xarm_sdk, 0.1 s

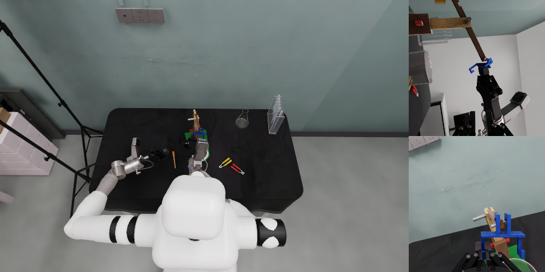R 474 38 250, 99 11 -13, 6 -95 -31, 5. L 413 174 195, 33 -91 25, -9 24 97, 15. Camera -128 -15 1243, 52 0 -85, 2 -100 2
right.set_servo_cartesian([474.2, 37.6, 250.1, -113.0, -70.3, -61.8])
right.set_gripper_position(59)
left.set_servo_cartesian([412.9, 173.6, 194.8, 75.3, -0.1, 19.9])
left.set_gripper_position(179)

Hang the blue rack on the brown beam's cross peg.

right.set_servo_cartesian([479.3, 38.2, 249.1, -112.5, -70.2, -62.2])
right.set_gripper_position(0)
left.set_servo_cartesian([412.8, 173.5, 194.5, 75.4, -0.1, 19.9])
left.set_gripper_position(187)
